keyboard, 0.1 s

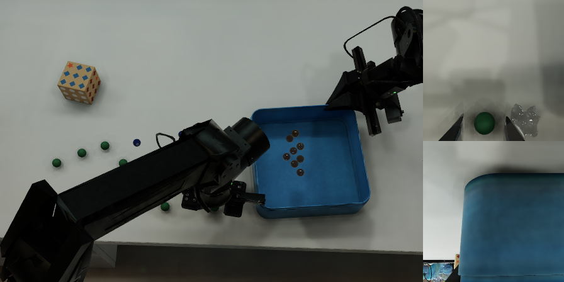R 199 817 429, -66 75 -4, 6 -1 -100, 3. L -14 855 252, -1 100 -1, 98 1 -18, 32. Camera 872, -2 91 40, 100 2 0

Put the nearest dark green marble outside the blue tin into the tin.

R> x3
